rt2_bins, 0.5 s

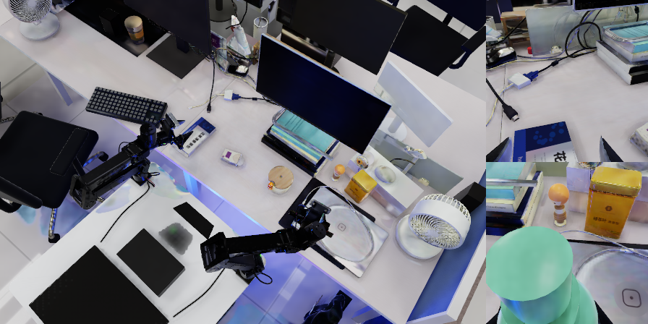R 301 -374 179, 88 16 -45, 17 -99 -1, 46. L 253 263 152, 96 -22 -17, -22 -97 -2, 60. Camera -294 -482 1535, 37 29 -88, 66 -75 3

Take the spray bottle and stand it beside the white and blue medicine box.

0 131 179 129 127 127 174 252 137 98 146 126 135 87 80
